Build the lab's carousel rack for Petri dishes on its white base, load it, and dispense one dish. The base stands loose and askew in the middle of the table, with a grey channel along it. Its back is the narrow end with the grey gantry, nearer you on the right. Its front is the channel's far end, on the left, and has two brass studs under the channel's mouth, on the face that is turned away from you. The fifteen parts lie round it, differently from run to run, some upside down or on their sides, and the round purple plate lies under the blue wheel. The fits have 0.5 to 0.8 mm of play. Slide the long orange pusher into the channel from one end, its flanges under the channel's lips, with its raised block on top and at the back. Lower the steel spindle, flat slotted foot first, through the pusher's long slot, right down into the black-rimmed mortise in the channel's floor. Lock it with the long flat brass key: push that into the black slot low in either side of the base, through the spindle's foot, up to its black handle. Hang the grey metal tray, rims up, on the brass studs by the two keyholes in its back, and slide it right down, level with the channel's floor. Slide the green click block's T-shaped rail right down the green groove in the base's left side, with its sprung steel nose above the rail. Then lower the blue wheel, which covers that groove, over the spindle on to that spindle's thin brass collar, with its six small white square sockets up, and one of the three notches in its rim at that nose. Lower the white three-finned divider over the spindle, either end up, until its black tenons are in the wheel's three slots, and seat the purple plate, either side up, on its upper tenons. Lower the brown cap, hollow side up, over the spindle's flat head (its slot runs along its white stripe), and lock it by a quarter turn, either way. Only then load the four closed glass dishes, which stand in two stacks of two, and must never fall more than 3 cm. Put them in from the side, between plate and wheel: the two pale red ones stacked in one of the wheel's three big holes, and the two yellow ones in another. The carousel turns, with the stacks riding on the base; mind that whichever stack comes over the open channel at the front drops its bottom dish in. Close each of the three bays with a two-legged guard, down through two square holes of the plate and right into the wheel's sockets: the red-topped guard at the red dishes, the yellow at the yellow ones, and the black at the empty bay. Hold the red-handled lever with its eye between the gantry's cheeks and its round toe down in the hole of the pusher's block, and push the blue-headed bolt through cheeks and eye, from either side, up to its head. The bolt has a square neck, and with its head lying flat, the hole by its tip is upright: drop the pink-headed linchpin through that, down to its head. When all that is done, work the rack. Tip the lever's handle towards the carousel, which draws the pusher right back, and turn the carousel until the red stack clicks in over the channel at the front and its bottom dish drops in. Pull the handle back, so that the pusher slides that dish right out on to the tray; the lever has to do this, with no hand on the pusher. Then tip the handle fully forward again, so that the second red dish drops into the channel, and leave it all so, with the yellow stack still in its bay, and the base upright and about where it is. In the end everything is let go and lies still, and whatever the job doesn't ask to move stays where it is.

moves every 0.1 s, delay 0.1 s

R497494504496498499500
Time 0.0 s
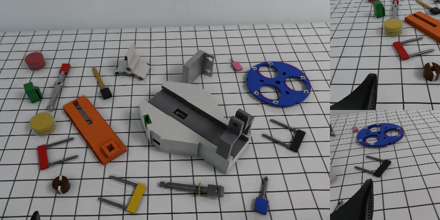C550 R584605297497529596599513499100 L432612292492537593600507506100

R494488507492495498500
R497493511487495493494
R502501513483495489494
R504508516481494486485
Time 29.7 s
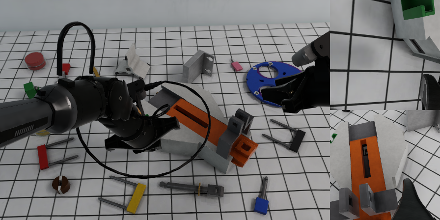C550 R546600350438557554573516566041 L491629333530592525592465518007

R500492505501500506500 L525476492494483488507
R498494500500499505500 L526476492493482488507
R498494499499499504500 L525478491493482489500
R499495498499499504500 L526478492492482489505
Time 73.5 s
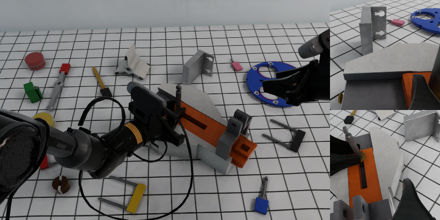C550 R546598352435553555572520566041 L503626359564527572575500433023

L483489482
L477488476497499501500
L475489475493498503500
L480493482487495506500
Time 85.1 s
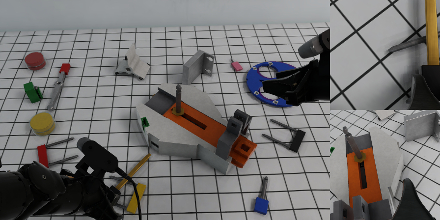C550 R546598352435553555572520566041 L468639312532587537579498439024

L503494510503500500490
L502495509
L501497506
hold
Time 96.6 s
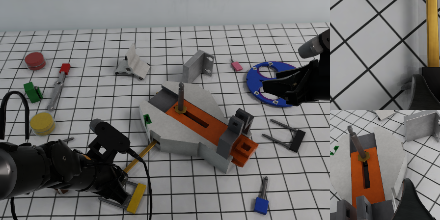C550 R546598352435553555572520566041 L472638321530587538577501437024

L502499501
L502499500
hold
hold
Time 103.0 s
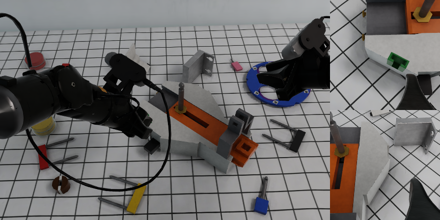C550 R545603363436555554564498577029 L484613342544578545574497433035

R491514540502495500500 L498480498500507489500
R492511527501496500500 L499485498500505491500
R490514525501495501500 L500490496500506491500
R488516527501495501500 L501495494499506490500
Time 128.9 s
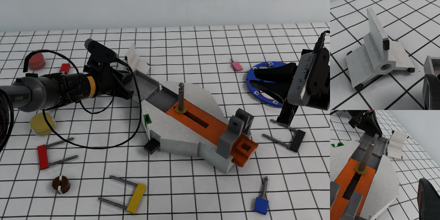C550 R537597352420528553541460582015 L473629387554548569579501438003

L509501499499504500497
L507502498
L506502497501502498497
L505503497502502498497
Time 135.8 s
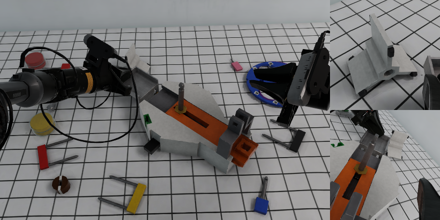C550 R537597352420528553541460582015 L472628389555548568578500437003

L503500497
L503500496
L504501498
L505502499
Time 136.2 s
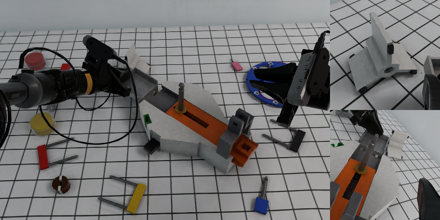C550 R537597352420528553541460582015 L472628388555548568578501437003

L506501500
L507501501
L507500501
L507498501
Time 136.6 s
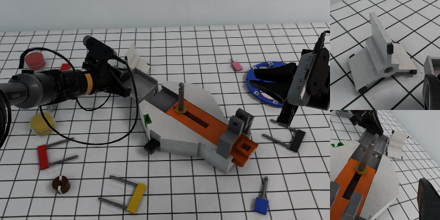C550 R537597352420528553541460582015 L472628388555548568578501437003

L505498500
L503498499
L503498498
L503499498
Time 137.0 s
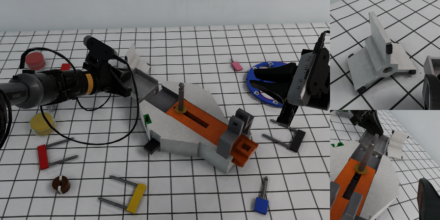C550 R537597352420528553541460582015 L472627388555548568578500438003

L504500498501501498497
L505501498503501496497
L506501498501501498497
L507500498500502500497
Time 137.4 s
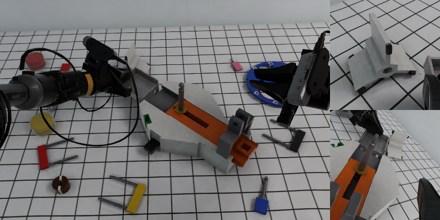C550 R537597352420528553541460582015 L472627388555546570578501438003

L507501499497502501497
L507501499497502502497
L507499500497501502497
L507498501498501502497
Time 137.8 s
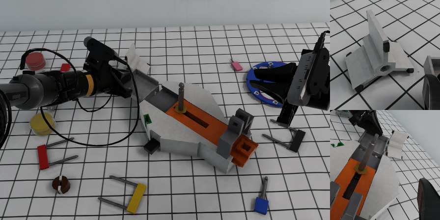C550 R537597352420528553541460582015 L472628387555549568578500437003

L507497500
L507497500
L508496499502502499497
L508496499502502498497
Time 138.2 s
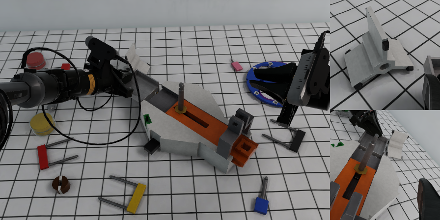C550 R537597352420528553541460582015 L473628387554551567578499438003

L508497498503502498497
L509498496502502498497
L509501497501503499497
L510502499499504500497
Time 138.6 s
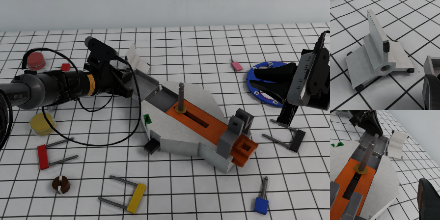C550 R537597352420528553541460582015 L473628387554549569579501438003

L508502499500503499497
L507501498501502498497
L505502497502501497497
L504503495502500497497
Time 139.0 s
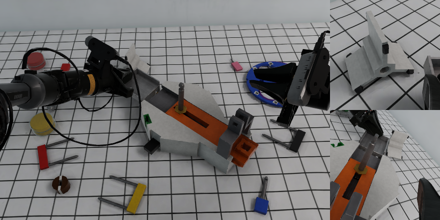C550 R537597352420528553541460582015 L473628387554548569579501438003

L504505496500501498497
L506505498499502500497
L507504499498503501497
L507505500498503501497
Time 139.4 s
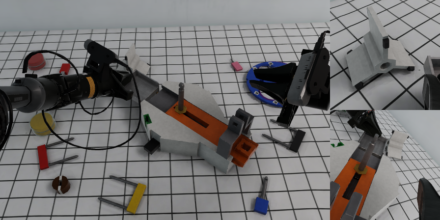C550 R537597352420528553541460582015 L472629387553548570579501439003

L508505500499503500497
L507506500501503499498
L507506500502502499497
L507505500503502498497
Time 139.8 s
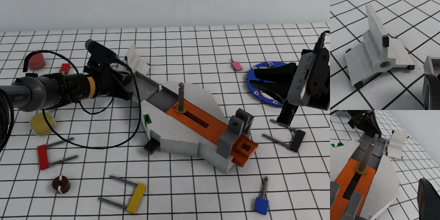C550 R537597352420528553541460582015 L472630387554549569579501438003

L507503499501502499497
L507503498
L507503498
L507503498
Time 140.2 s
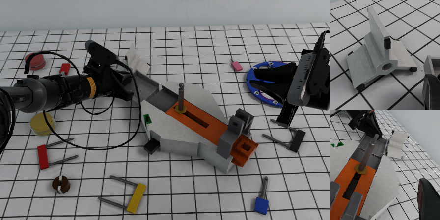C550 R537597352420528553541460582015 L472630388553547570579502438003

L506502498
L506501499
L506501499
L505500499
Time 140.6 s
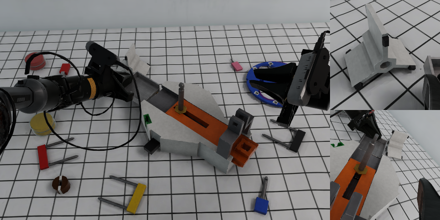C550 R537597352420528553541460582015 L473631387554548569578502438003

L505499499
L504499499
L504499499
L504499499
L503499499
L503499499
L503500499
L503500499
L503499499
L503500499
L502500499
L502500499
L502500499
L502500499
L502500500
L502500500
L502500499
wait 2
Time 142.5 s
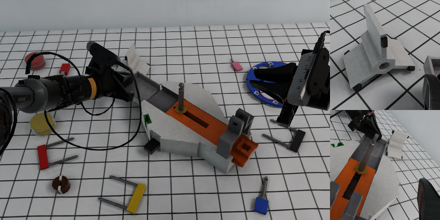C550 R537597352420528553541460582015 L473631387554548569578502437003

L501497500
L500495500499500500497
L500493500
L499491500498500499497
L499490501
L498489502
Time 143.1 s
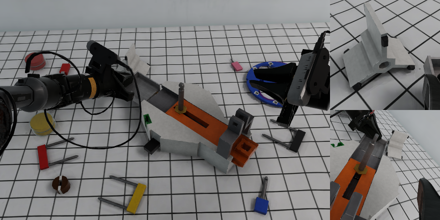C550 R537597352420528553541460582015 L473631387554549568578500437003

L497489503
L495489504
L493489506
L491490507
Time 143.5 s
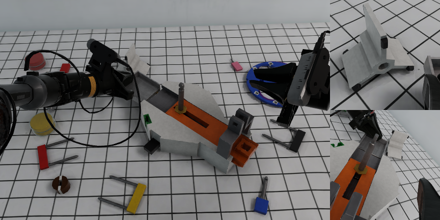C550 R537597352420528553541460582015 L473630388555550567577500437003

L490491507
L490494505
L489496505
L489497505
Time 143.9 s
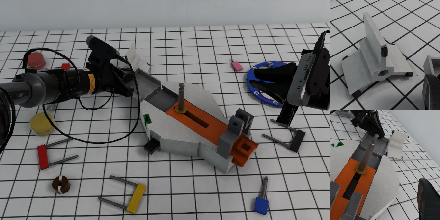C550 R537597352420528553541460582015 L474628388557548567577499436003

L489497505
L489497505
L489497504
L490498504
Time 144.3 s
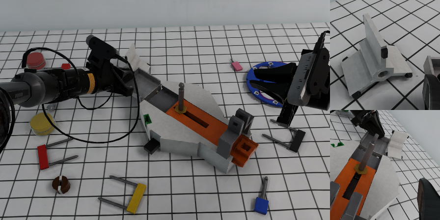C550 R537597352420528553541460582015 L474628388557548566576498435003

L490499504
L492499504
L493499503
L494499503
L495500502
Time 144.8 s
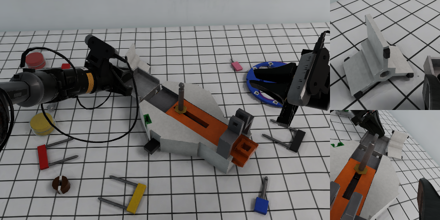C550 R537597352420528553541460582015 L473628389557548567576499436003

L497500502
L498500501
hold
hold
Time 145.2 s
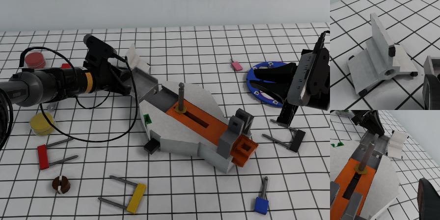C550 R537597352420528553541460582015 L472628389556548568577499437003

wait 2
L502500498
L504500497
L505501496
L505502495
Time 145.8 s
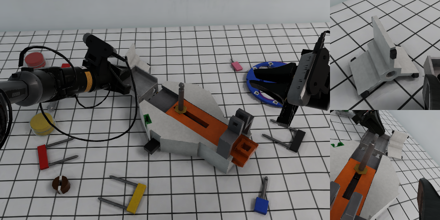C550 R537597352420528553541460582015 L472627389555548568578501437003

L504504493
L504505493
L505503494
L506502496
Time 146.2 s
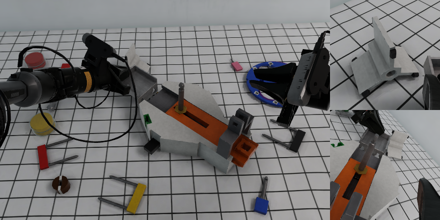C550 R537597352420528553541460582015 L471627389555548569578501437003

L507503497
L508505498
L508506498
L507507498
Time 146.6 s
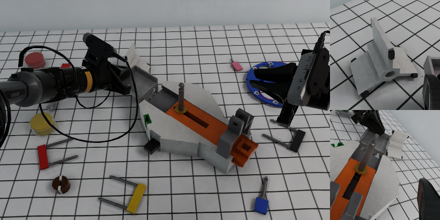C550 R537597352420528553541460582015 L472626389555548569578502437003

L504507497
L502507496
L502506495
L502505494497500499498
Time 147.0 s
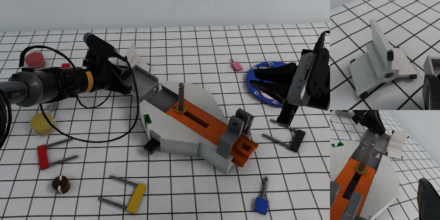C550 R537597352420528553541460582015 L472626389555547569578502437003

L503505495496500500498
L504505497495500501498
L505505498495500502498
L507503499496500502498
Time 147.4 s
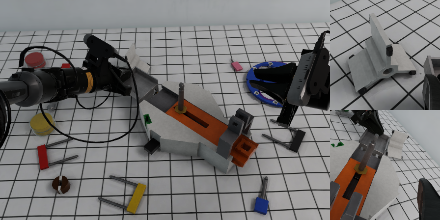C550 R537597352420528553541460582015 L472627388554551567578501437003

L507502498499501500498
L506502497500501498498
L505502496502501496498
L505503495502501495497
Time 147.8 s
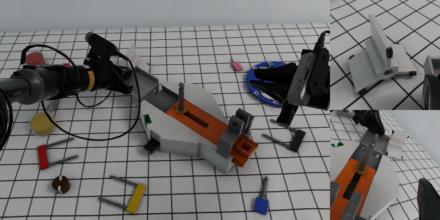C550 R537597352420528553541460582015 L472627389554550568578501437003

L504504493502501495497
L504504494502501495498
L504505494500501496497
L504504495
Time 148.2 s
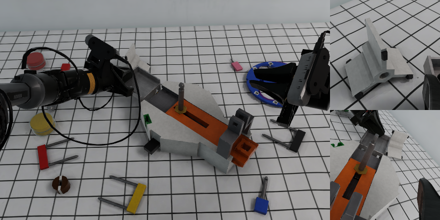C550 R537597352420528553541460582015 L473626388556546569578502437003

L505505495497501498497
L505506495497501499497
L506505495496501499497
L505505496496501499497
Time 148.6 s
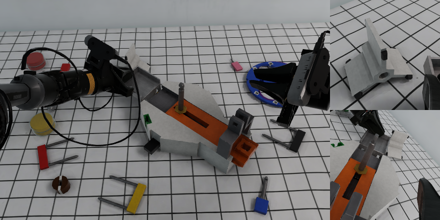C550 R537597352420528553541460582015 L473627388556546569578500437003

L505504496496501499497
L505503497497501500497
L505503497499500499497
L504503496500500498498
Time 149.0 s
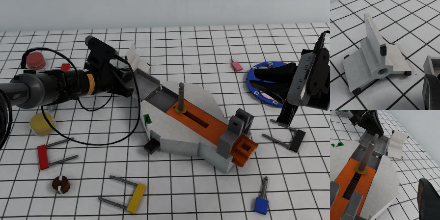C550 R537597352420528553541460582015 L473627387555548568578499437003

L503503495501500497497
L502503495501499496497
L503503494501500496497
L503503494501500496497
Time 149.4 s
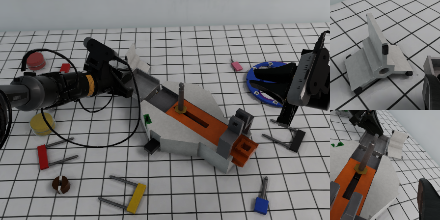C550 R537597352420528553541460582015 L473627387555546570579499439003

L504503496501502497497
L506504497500505498497
L508504499499506498497
L508505500498507498497
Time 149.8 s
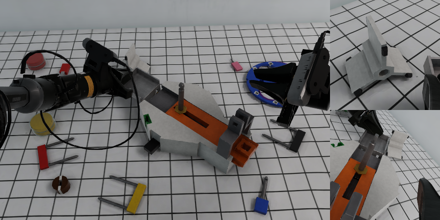C550 R537597352420528553541460582015 L473627387557544570578500437003

L507505499497505499497
L506506497496503501497
L506506496495502501497
L505507496495502502497
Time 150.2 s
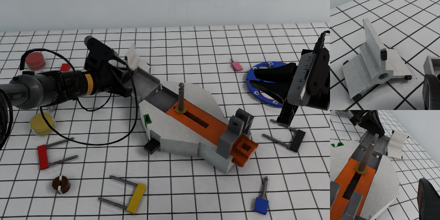C550 R537597352420528553541460582015 L474628388559546567576499434003

L504506497497500502497
L503507497
L503508496500499500497
L502507496500498500497
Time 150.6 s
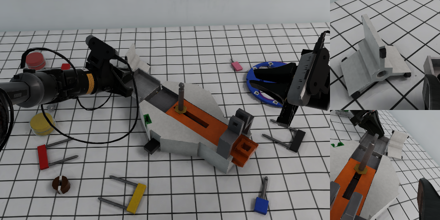C550 R537597352420528553541460582015 L474628388558547567576499435003

L502508495
L503508495500498500497
L504508497499499501497
L505508499497499503497
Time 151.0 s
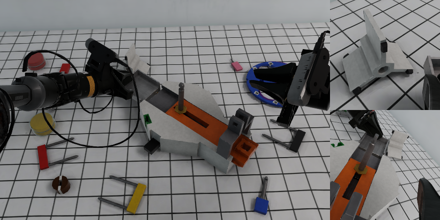C550 R537597352420528553541460582015 L473629388556547568577501436003

L504507498497500502497
L503505498499500500497
L503503498
L503503498
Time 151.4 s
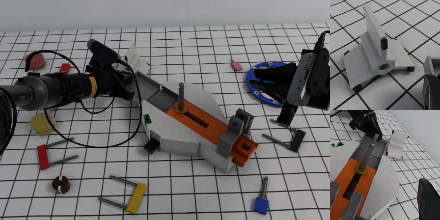C550 R537597352420528553541460582015 L473630388554549569578502437003

L503504497
L503505496
L504505496
L503504496
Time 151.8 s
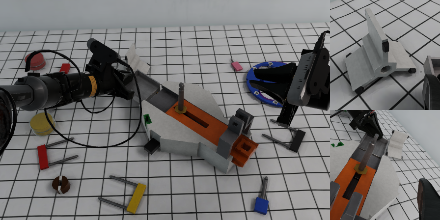C550 R537597352420528553541460582015 L473630388554548569578503437003

L503504497
L503503498
L502503498
L502502498
L502502498
L502502498
L502502498
L502502498
L502502498
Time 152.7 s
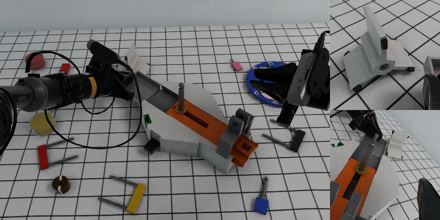C550 R537597352420528553541460582015 L473631388554548569578501438003

L502501499
L502501499
L502501499
L502501499
L502500499
L502501499
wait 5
L501497499
L501494500
L500492500499500499497
L501490501
L500488502
L500486504
